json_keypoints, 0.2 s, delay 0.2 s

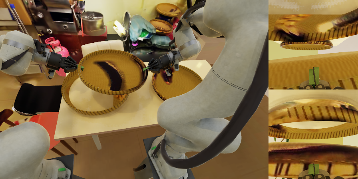R 457 -275 176, 5 85 -53, -100 5 -1, 0. L 506 122 185, -4 -86 -50, 100 -4 0, 0. Camera -107 -3 713, 60 -23 -77, -23 -97 11
{"right": {"points": [451.5, -377.1, 239.5, 467.4, -276.0, 176.0, 447.2, -275.0, 175.9]}, "left": {"points": [510.5, 225.7, 244.9, 516.4, 121.6, 184.5, 496.3, 122.5, 184.5]}}

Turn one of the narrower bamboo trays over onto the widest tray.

{"right": {"points": [474.7, -268.0, 242.3, 486.6, -174.0, 167.9, 466.4, -173.5, 168.0]}, "left": {"points": [488.8, 262.4, 243.4, 495.9, 167.8, 169.2, 475.7, 168.3, 169.3]}}
